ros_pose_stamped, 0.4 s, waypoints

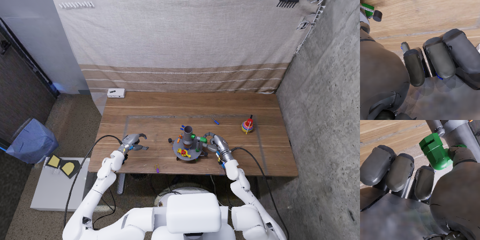R 470 -93 260, 35 79 -51, -91 41 2, 25, tips -48 -148 230, -47 -180 231, -22 -142 136, 2 -144 130, 17 -149 127. L 478 274 209, 8 -45 -89, 96 27 -5, 58, tips -79 136 216, -78 204 217, -40 150 120, -16 154 117, 1 158 112. Camera -108 40 1402, 54 1 -84, -1 -100 -2
right_pose: {position: {x: 0.4702, y: -0.0930, z: 0.2596}, orientation: {x: -0.466, y: 0.733, z: 0.275, w: 0.411}}
right_gripper: {position: 0.0247}
right_thumb: {thumb_x: -0.0480, thumb_y: -0.1481, thumb_z: 0.2304}
right_index: {index_x: -0.0472, index_y: -0.1796, index_z: 0.2315}
right_middle: {middle_x: -0.0218, middle_y: -0.1421, middle_z: 0.1361}
right_ring: {ring_x: 0.0017, ring_y: -0.1441, ring_z: 0.1300}
right_little: {little_x: 0.0173, little_y: -0.1487, little_z: 0.1267}
left_pose: {position: {x: 0.4784, y: 0.2736, z: 0.2089}, orientation: {x: 0.583, y: 0.777, z: -0.162, w: 0.173}}
left_gripper: {position: 0.0581}
left_thumb: {thumb_x: -0.0789, thumb_y: 0.1358, thumb_z: 0.2159}
left_index: {index_x: -0.0781, index_y: 0.2042, index_z: 0.2169}
left_middle: {middle_x: -0.0398, middle_y: 0.1495, middle_z: 0.1196}
left_ring: {ring_x: -0.0156, ring_y: 0.1537, ring_z: 0.1167}
left_little: {little_x: 0.0010, little_y: 0.1579, little_z: 0.1118}

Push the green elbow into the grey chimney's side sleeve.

right_pose: {position: {x: 0.4712, y: -0.0882, z: 0.2620}, orientation: {x: -0.469, y: 0.730, z: 0.278, w: 0.413}}
right_gripper: {position: 0.0000}
right_index: {index_x: -0.0471, index_y: -0.1795, index_z: 0.2314}
right_ring: {ring_x: 0.0018, ring_y: -0.1439, ring_z: 0.1303}
left_pose: {position: {x: 0.4783, y: 0.2735, z: 0.2089}, orientation: {x: 0.583, y: 0.777, z: -0.163, w: 0.173}}
left_gripper: {position: 0.0598}
left_thumb: {thumb_x: -0.0790, thumb_y: 0.1360, thumb_z: 0.2159}
left_little: {little_x: 0.0011, little_y: 0.1578, little_z: 0.1119}
